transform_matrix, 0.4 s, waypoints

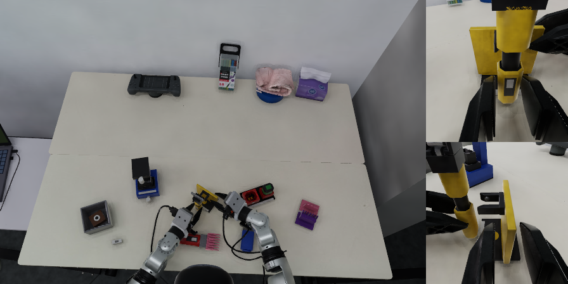R 365 -14 66, 50 83 -26, 86 -52 0, 22. L 334 47 50, 82 -51 -25, -53 -85 0, 22. Camera 26 -6 1099, 47 1 -88, 4 -100 1
right matrix: 0.134 0.856 0.500 0.365 0.220 -0.518 0.827 -0.014 0.966 -0.001 -0.257 0.066; gripper: 0.022
left matrix: 0.216 -0.525 0.823 0.334 -0.131 -0.851 -0.508 0.047 0.968 0.002 -0.253 0.050; gripper: 0.022

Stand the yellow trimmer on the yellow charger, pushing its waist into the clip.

right matrix: 0.137 0.854 0.502 0.367 0.224 -0.520 0.824 -0.012 0.965 0.000 -0.262 0.063; gripper: 0.000
left matrix: 0.216 -0.524 0.824 0.334 -0.131 -0.852 -0.507 0.047 0.967 0.002 -0.253 0.050; gripper: 0.000
